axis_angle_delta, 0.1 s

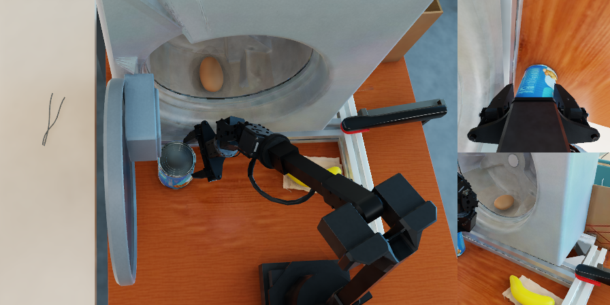R 266 189 68, 10 42 -90, -95 -22 -21, 55. Camera 3 250 817, 34 -15 -93, -6 -99 14

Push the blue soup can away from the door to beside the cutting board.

position: -1.8 0.1 -0.5; rotation: -0.51 0.82 0.26 1.4; gripper: 5.6
